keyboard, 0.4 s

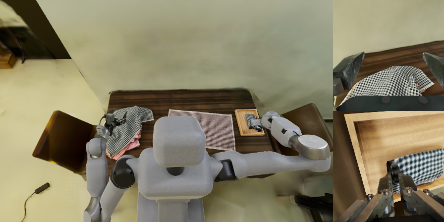R 657 1173 550, 14 95 29, -4 -29 96, 12. L -299 980 579, 24 26 94, 97 1 -26, 88. Camera 1214, 1 86 51, 100 -1 0

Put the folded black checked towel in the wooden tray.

R> a8 f17 s2 x12
